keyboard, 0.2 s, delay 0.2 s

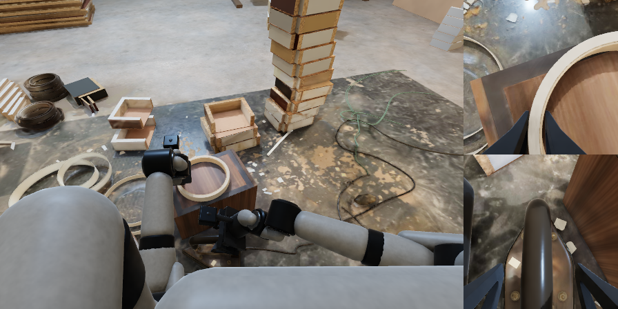R -48 626 274, -62 79 2, 3 0 100, 65. L -174 574 455, -5 85 53, 100 0 10, 14. Base. Camera 740, 0 72 69, 100 1 0

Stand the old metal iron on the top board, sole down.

R> a1 x65 L> z31
